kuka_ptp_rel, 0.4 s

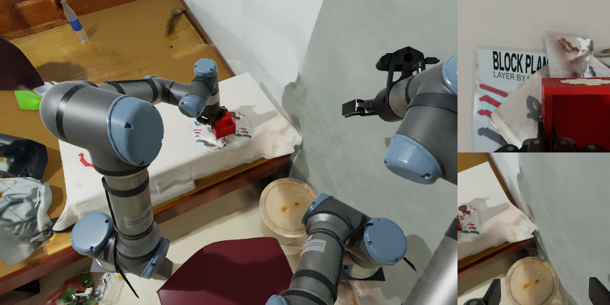R joints 59 -145 115 -84 -74 -28, 265 -317 428, 48 3 -87, 1 -100 -3, 87. L joints -107 -112 -107 -51 90 -41, 498 107 53, 0 0 -100, 40 -92 0, 7. Camera -169 0 963, 51 3 -86, 3 -100 -2

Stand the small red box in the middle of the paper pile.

L: PTP_REL {A1 0.00, A2 -0.03, A3 -0.03, A4 0.10, A5 0.02, A6 0.01}
L: GRIP(33.9)
